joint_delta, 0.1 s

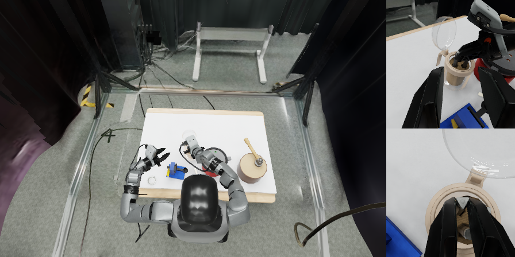R joints -61 -5 49 39 61 37 -22, 391 56 133, 63 38 -68, 51 -86 -1, 11. L joints -5 54 5 -7 -48 26 -43, 314 171 230, 64 -71 -27, -70 -69 17, 34. Camera -124 22 1224, 50 1 -87, 2 -100 0

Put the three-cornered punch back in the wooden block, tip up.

R500500501501499498500512 L500500500500500500500501
